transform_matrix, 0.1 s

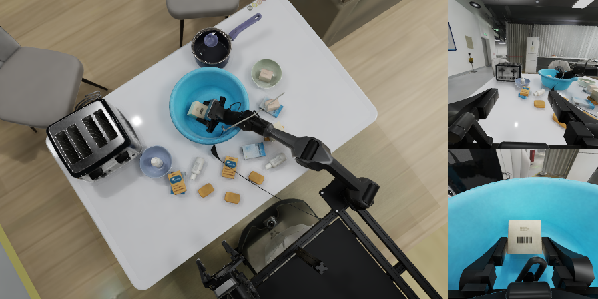R 637 -5 59, 71 45 -54, 53 -85 -2, 58. L 184 282 203, 100 -4 1, -4 -100 -1, 88. Camera 299 137 1258, 13 -10 -99, -61 -80 0
right matrix: 0.464 0.529 0.711 0.637 0.270 -0.849 0.455 -0.005 0.844 -0.019 -0.537 0.059; gripper: 0.058
left matrix: -0.012 -0.040 0.999 0.184 -0.012 -0.999 -0.040 0.282 1.000 -0.013 0.011 0.203; gripper: 0.088

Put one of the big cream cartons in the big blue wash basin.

right matrix: 0.453 0.499 0.739 0.646 0.204 -0.865 0.459 -0.007 0.868 -0.058 -0.493 0.071; gripper: 0.052
